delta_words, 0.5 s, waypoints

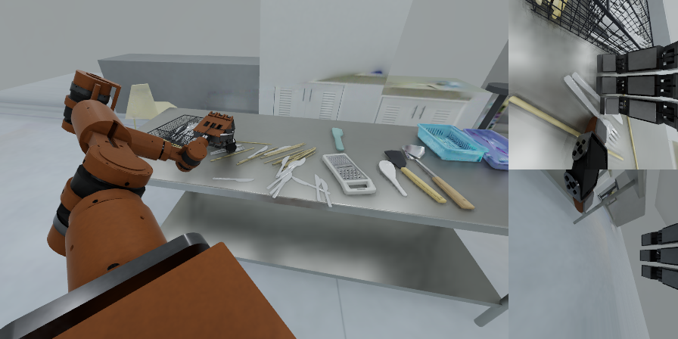R 644 739 -117, 39 81 45, -71 -5 70, 114, tips -129 -30 147, -227 -163 111, -204 -195 108, -177 -221 95. L -119 506 893, 3 100 3, -48 -1 88, 14, tips -133 69 119, -117 88 114, -88 108 112, -63 132 104. Base. Head 53 35. Camera 513, 0 57 82, 100 0 0

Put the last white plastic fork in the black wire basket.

R right 0 tipaway 0t500500500i501500501m501500501r500500500 L left 1 up 3 near 1 tipaway 0 close 1t500500501i500500501m500500500r500500500 B500500500 E500500
